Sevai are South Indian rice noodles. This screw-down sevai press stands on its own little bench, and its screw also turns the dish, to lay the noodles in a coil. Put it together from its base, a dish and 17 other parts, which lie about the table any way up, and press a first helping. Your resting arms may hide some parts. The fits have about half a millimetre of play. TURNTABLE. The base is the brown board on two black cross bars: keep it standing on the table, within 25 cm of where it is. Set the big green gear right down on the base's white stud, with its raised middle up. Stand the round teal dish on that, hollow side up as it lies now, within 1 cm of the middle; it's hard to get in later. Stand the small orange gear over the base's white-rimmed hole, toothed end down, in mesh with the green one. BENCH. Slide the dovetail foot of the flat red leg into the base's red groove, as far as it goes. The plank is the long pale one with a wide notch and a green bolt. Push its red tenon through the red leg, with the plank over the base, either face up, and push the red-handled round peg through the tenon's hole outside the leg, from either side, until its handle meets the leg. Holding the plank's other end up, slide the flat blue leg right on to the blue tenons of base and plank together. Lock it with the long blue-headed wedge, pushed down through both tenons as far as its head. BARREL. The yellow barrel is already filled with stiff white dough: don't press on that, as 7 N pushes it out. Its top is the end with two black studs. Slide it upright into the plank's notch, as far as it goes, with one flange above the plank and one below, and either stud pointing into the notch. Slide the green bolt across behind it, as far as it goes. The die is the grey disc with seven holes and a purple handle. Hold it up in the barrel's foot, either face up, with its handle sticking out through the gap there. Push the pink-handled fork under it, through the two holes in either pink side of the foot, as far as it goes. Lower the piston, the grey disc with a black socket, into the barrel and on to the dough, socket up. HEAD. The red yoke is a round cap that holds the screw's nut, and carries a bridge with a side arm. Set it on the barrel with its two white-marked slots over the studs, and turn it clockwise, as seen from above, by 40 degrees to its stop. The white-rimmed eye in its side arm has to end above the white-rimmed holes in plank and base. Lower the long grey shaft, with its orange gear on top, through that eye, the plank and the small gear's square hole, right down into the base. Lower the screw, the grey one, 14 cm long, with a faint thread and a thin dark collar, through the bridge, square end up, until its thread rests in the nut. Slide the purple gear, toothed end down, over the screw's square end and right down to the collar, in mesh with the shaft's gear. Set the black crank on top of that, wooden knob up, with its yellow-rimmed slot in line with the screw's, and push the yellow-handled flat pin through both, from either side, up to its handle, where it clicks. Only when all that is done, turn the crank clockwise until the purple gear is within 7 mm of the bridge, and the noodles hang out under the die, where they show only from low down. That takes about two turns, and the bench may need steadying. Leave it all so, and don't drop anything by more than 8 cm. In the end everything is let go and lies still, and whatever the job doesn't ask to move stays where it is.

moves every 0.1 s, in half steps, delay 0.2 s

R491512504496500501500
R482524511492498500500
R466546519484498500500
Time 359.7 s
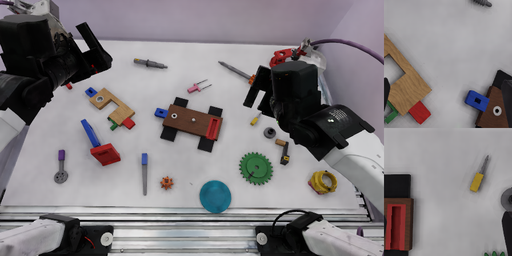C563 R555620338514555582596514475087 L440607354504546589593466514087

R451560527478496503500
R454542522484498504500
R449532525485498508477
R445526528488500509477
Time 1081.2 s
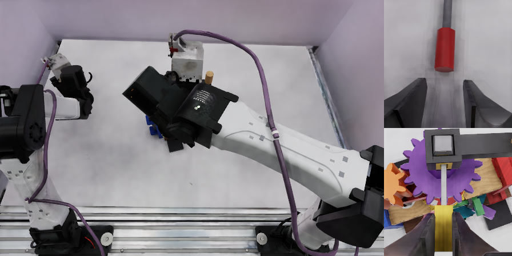C563 R500614333507551586600497494013 L390668380435534568573500569030

R497500503
hold
hold
hold
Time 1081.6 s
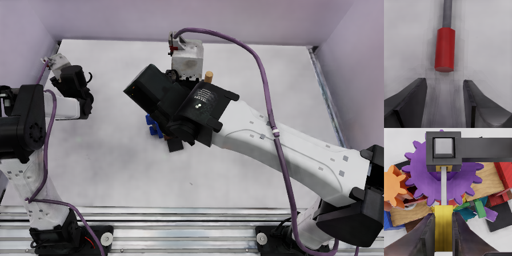C563 R499614334505551586600497495013 L390668380435534568573500569030

hold
R500502498497500503490
R499502496495500503490
R500500498493500506490
R499498496493498506490
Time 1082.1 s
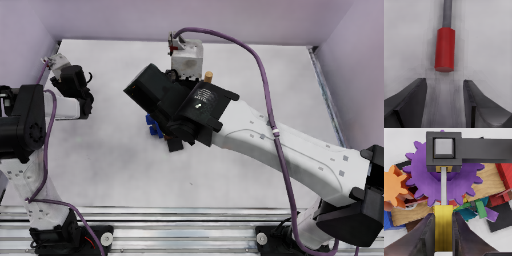C563 R499614334505551586600497496013 L390668380435534568573500569030

R498496499493498506490
R498494500493498506490
R498494507493498506490
R499496511495498503490
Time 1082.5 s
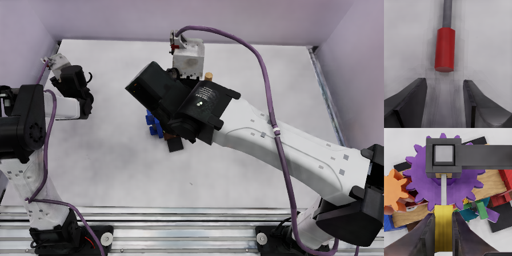C563 R499614335504552585600499496013 L390668380435534568573500569030

R498496507
R498496509
R499496513
R499496513
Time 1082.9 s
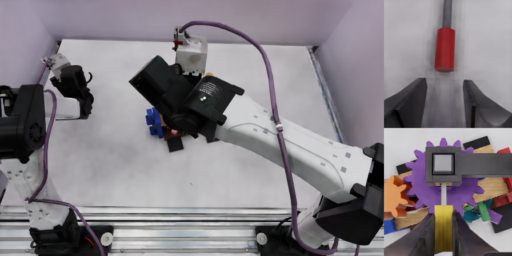C563 R500614336503554584600501496013 L390668380435534568573500569030

R498496509
R497496505
R499496502
R499496502
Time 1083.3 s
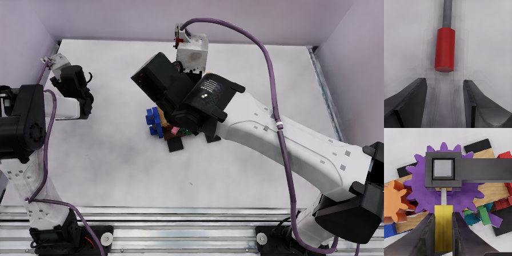C563 R500614338503554584600501496013 L390668380435534568573500569030

R499496502
hold
hold
R501498496
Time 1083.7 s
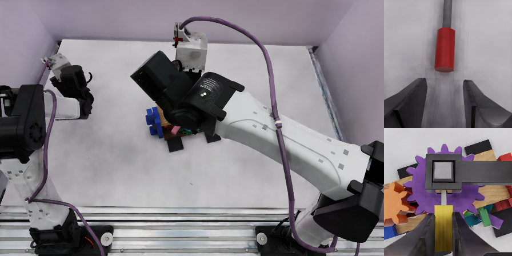C563 R499614338503554584600501496013 L390668380435534568573500569030

R501498496
hold
hold
R499500502
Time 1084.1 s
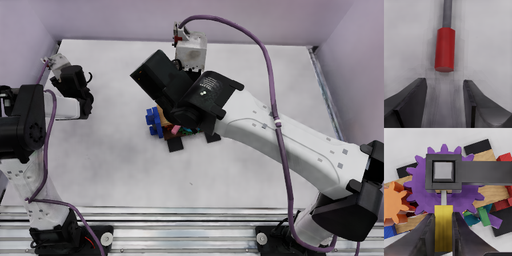C563 R499614338503554584600501496013 L390668380435534568573500569030

R500500508
R499500513499500502490
R498500519
R499500523499502502490
R501500522
R502500516
R502500510
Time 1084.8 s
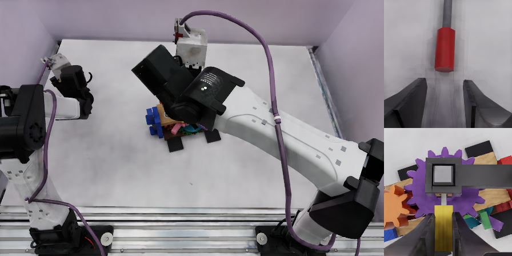C563 R499614340502555583600501496013 L390668380435534568573500569030

R501500506
R499500506
R499500506
R499500506
R499500506
R499500504
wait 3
L492504508500502500500
L483508516
L478510526500504500500
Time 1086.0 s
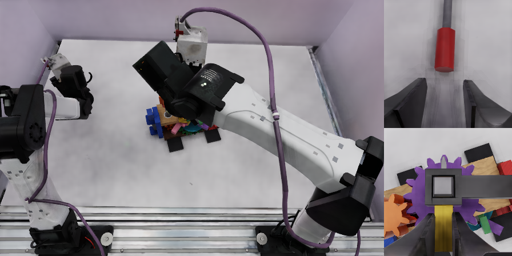C563 R500614342503556583600501496013 L390668380435534568573500569030

L473512531
L475512531499506502500
L481510525499506502500
L487508524499506502500
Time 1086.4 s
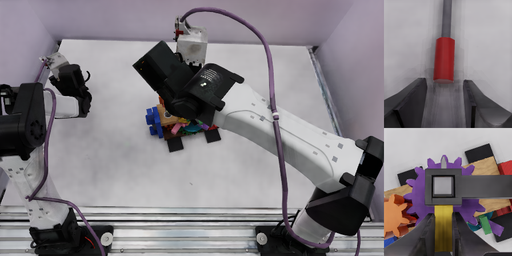C563 R499614342503556583600501496013 L387670382436534569573499569030

L489506521
L485504524
L483506523
L482508521
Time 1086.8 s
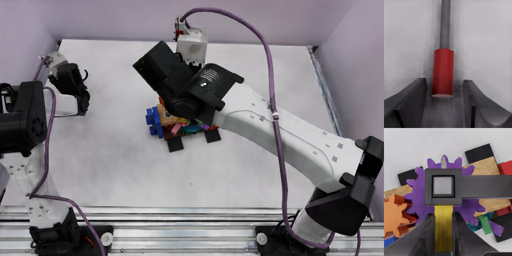C563 R499614342503556583600502496013 L385671385437534569574500568030

L487508515
L492506510
L496504509
L496504509
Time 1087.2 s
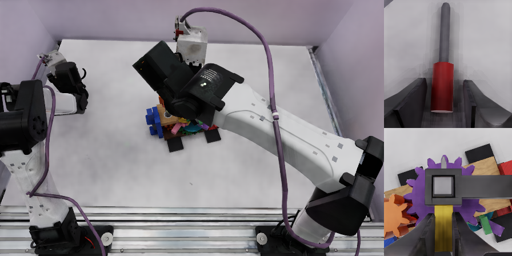C563 R499614342503556583600502496013 L384672386436534569574500568030

L496504509
L496504507
L495504505
L497502503
hold
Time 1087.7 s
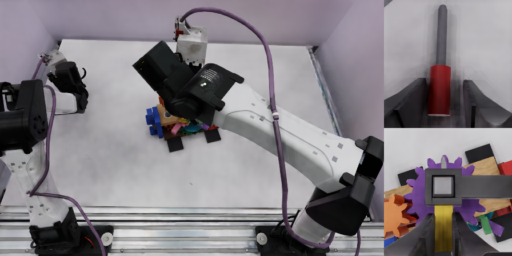C563 R499614342503556583600502496013 L383672387437534570574500567030

hold
hold
hold
hold
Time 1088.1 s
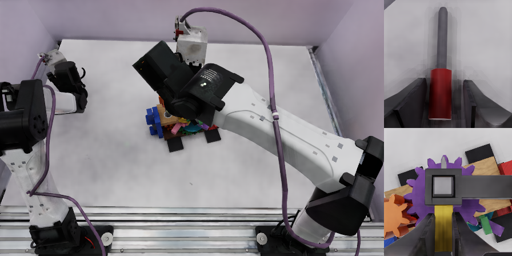C563 R499614342503555583600502496013 L383672388437534570575501567030

L501502498500500500471
L500502498500500500471
L500502500500500500481
L502502500500500500486
L500502498500500500486
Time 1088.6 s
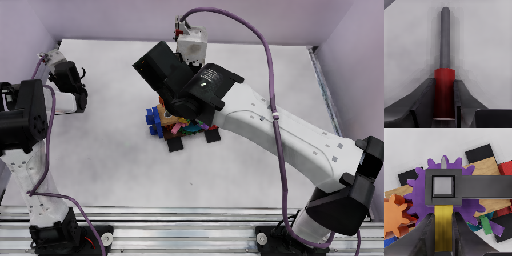C563 R499614342503555583600502496013 L383672388437534570575501567015

L500502498500500500486
L500490498
L501478498
L501460498
L501442498
L501428498
L500416500
L499418504
L499428506508500500490
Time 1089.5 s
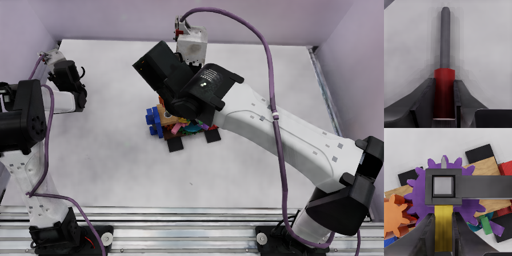C563 R499614342503555583600502496013 L383671387437537569575502567015

L499444504508500500490
L501454504506500501490
L499454504508500500490
L499452506508500500490
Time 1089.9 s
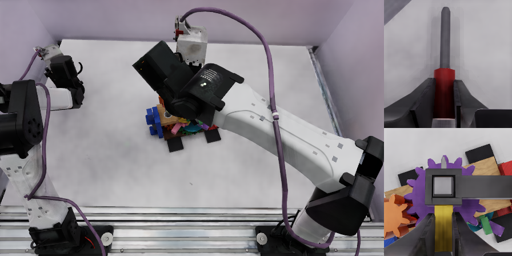C563 R499614342503555583600502496013 L383667387437537569575503567015

L499454506508500500490
L499462506508500500490
L499478504
hold
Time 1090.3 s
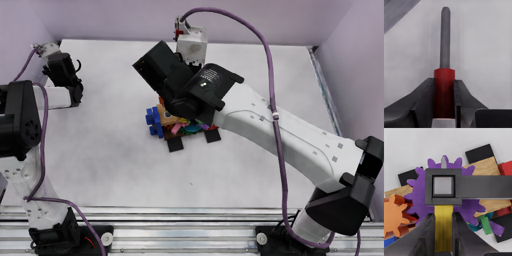C563 R499614342503555583600502496013 L383663387437535570575501566015

L500510500
L500510498
L500510498
L500510498
L500510498
L500510498
L500510498
L500508498
L500508498
L500524500
L500536500
L500542502
L500548500
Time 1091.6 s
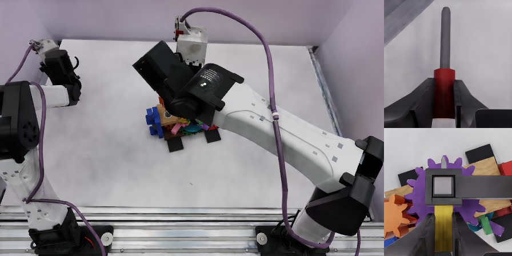C563 R499614342503555583600502496013 L383660388438534570575500566015

L500544500
L500538500
L500534498
L501528498
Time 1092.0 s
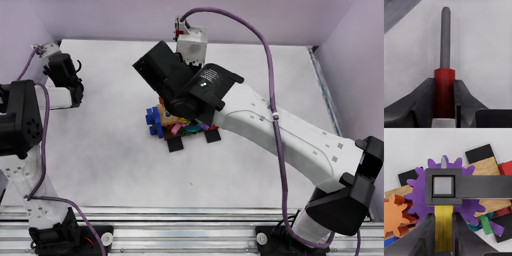C563 R499614342503555583600502496013 L383665388438534570575501566015

L501530496
L501534496
L501536496
L502536493
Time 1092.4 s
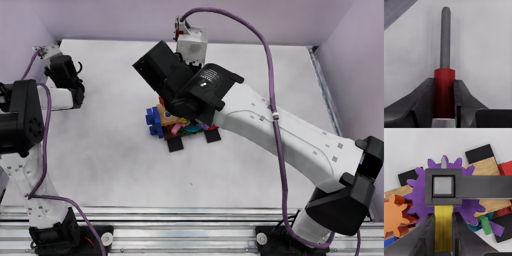C563 R499614342503555583600502496013 L383666389437533571575500566015

L502530493
L502522493
L502522493
L502522493
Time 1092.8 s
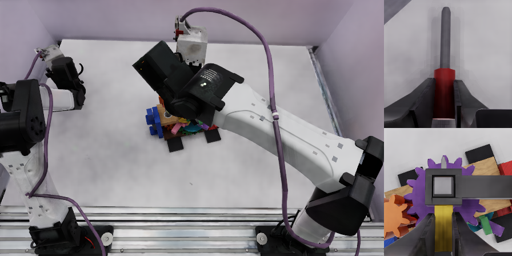C563 R499614342503555583600502496013 L383668389437533571575500566016

L502522491
L502522491
L502520493
L501510498
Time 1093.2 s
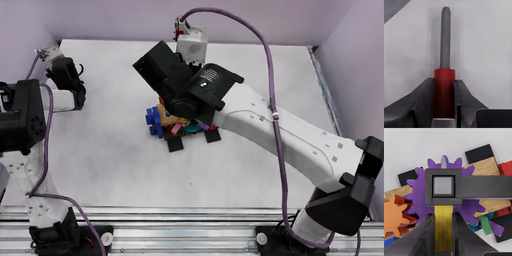C563 R499614342503555583600502496013 L383669389437533571575500566016

hold
hold
L500496500
hold
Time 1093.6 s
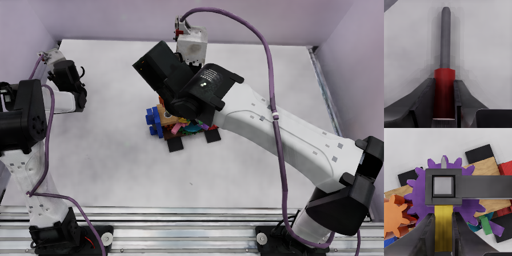C563 R499614342503555583600502496013 L383671388438534570575501566016

hold
L500498500502500500514
L500496500502500500507
L500496500502500500506
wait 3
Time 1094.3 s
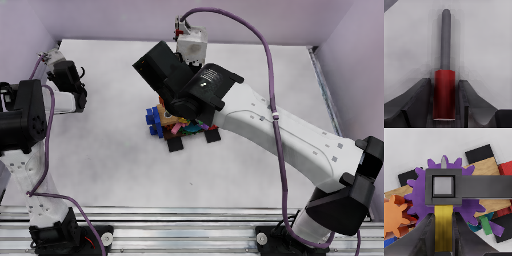C563 R499614342503555583600502496013 L383671388438534570575500566023

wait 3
L500502500
L500508502
L500508502
L500508500
L500510500
L500512500
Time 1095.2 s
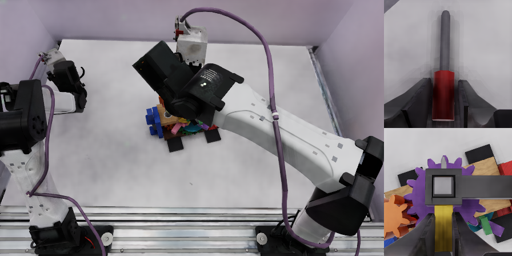C563 R499614342503555583600502496013 L383671388438533571575499566022

L500512498
L500512498
L500512498
L500512498
L500512498
L500506500
hold
